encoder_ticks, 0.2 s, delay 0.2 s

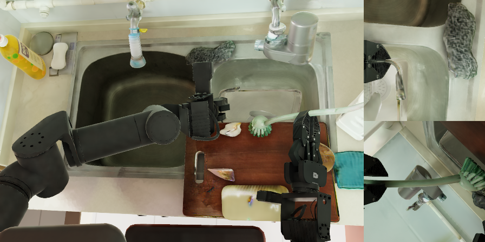R joints 39 -54 20 -120 107 52 15, 389 -337 372, 99 -8 -7, 11 74 67, 13. L joints -57 2 -91 -67 115 8 58, 486 -134 188, 45 -16 -88, -3 -99 16, 2. Camera 154 -200 1186, 26 17 -95, 5 -99 -16
2489,1439,2280,683,3270,2637,2216,13,1397,2068,1015,1288,3360,2144,2711,2

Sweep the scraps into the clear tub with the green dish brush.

2503,1425,2273,657,3278,2642,2241,0,1397,2068,1015,1288,3360,2145,2711,0
